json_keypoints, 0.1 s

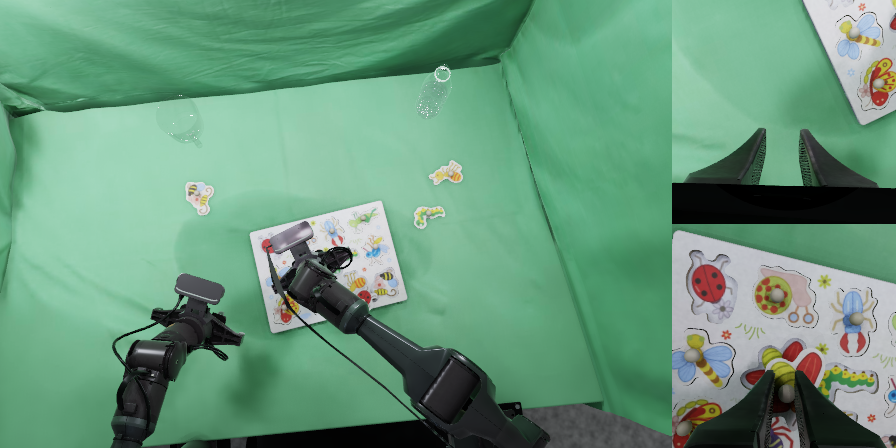R 362 31 55, 26 1 -97, 35 -93 9, 11. L 277 228 107, 24 -10 -97, -37 -93 0, 28. Camera 251 -7 1037, 19 -2 -98, -10 -100 0
{"right": {"points": [331.3, 30.1, 170.7, 356.9, 45.4, 53.4, 367.7, 16.4, 56.1]}, "left": {"points": [248.2, 239.4, 222.6, 267.8, 205.7, 106.6, 285.7, 250.1, 106.6]}}

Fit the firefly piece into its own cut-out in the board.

{"right": {"points": [328.8, 36.3, 158.1, 357.6, 44.4, 41.4, 364.0, 25.6, 43.4]}, "left": {"points": [248.2, 239.4, 222.6, 267.7, 205.5, 106.6, 285.7, 250.3, 106.6]}}
